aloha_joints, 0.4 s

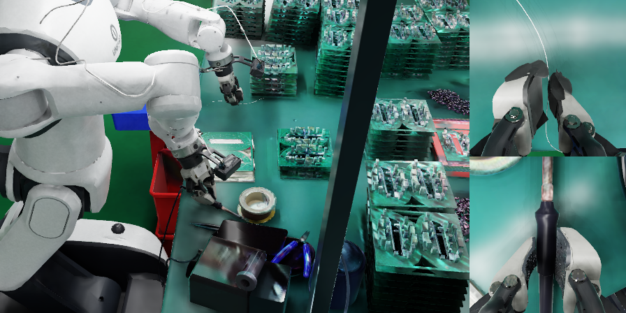R joints 12 -96 -48 -100 143 26 -64, 332 -51 16, 40 -26 -88, -54 -84 0, 16. L joints 79 -33 -69 -106 32 21 -67, 378 369 40, 28 -1 -96, -3 -100 0, 1. Camera 428 -1014 981, -3 76 -65, 100 4 0
[1.378, -0.573, -1.210, -1.848, 0.552, 0.373, -1.162, 0.01, 0.217, -1.669, -0.834, -1.753, 2.504, 0.448, -1.117, 0.14]

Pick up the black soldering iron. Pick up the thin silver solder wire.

[1.350, -0.527, -1.274, -1.927, 0.430, 0.331, -1.268, 0.00, 0.310, -1.672, -0.749, -1.874, 2.599, 0.443, -1.188, 0.00]
